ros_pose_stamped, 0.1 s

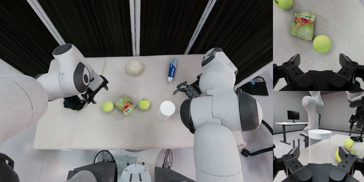R 456 -199 123, -65 76 0, 76 65 3, 85. L 436 221 135, -13 -21 -97, -86 51 0, 85. Camera 181 11 858, 38 3 -92, 10 -100 1
right_pose: {position: {x: 0.4560, y: -0.1987, z: 0.1228}, orientation: {x: -0.288, y: -0.647, z: -0.308, w: 0.635}}
right_gripper: {position: 0.0846}
left_pose: {position: {x: 0.4361, y: 0.2208, z: 0.1349}, orientation: {x: 0.489, y: -0.863, z: 0.061, w: 0.108}}
left_gripper: {position: 0.0850}

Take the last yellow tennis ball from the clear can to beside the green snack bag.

right_pose: {position: {x: 0.4552, y: -0.1976, z: 0.1229}, orientation: {x: -0.288, y: -0.648, z: -0.308, w: 0.634}}
right_gripper: {position: 0.0850}
